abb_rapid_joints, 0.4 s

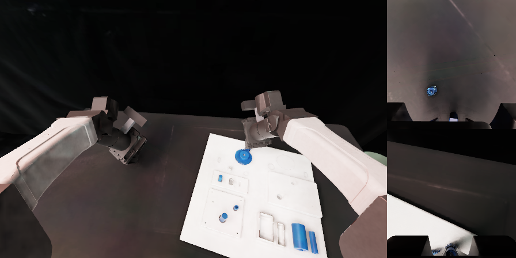R joints 11 137 119 -43 0 1, 535 -152 31, 48 9 -88, 17 -99 0, 12. L joints 5 127 101 -46 17 41, 472 273 25, 33 -26 -91, -62 -78 0, 40. Camera 192 55 550, 63 0 -78, 4 -100 2
T_ROB_R: MoveAbsJ [10.7,137.0,118.7,-43.0,0.1,0.6], vmax, fine, tool0;
T_ROB_R: g_MoveTo 11.8;
T_ROB_L: MoveAbsJ [5.4,126.5,101.3,-46.2,16.8,40.9], vmax, fine, tool0;
T_ROB_L: g_MoveTo 39.7;

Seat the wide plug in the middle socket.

T_ROB_R: MoveAbsJ [10.7,135.9,118.9,-43.8,0.1,0.6], vmax, fine, tool0;
T_ROB_R: g_MoveTo 0.0;
T_ROB_L: MoveAbsJ [5.4,126.5,101.1,-46.0,16.8,40.9], vmax, fine, tool0;
T_ROB_L: g_MoveTo 0.0;
